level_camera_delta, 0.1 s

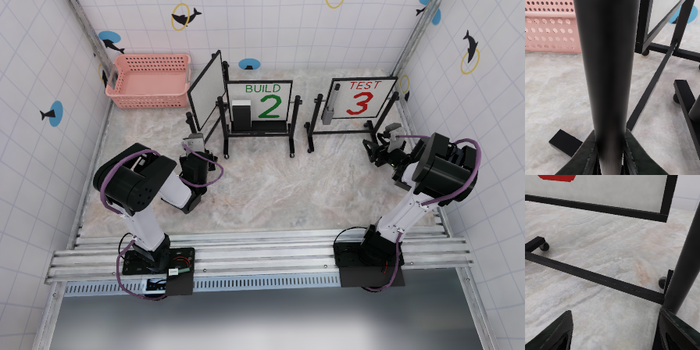R 383 803 579, -44 28 85, 89 2 46, 59. L -198 807 548, -12 28 95, 99 0 13, 16. Camera 881, 1 88 48, 100 -2 0

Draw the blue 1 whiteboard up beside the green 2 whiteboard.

R500500500500500500499 L496500467499475502484
